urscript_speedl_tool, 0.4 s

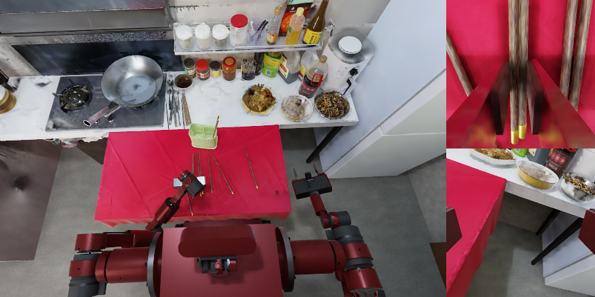R 386 1142 386, -4 40 92, 95 -28 17, 92. L -182 1257 332, -1 99 11, 100 0 7, 13. Camera 1273, -2 92 40, 100 2 0

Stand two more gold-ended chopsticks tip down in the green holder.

speedl(in_tool([0.000, 0.000, 0.000, 0.00, 0.00, 0.00]), a=5) # right
rq_move(1) # right
speedl(in_tool([-0.002, -0.001, -0.064, -0.01, 0.00, 0.00]), a=5) # left
rq_move(255) # left
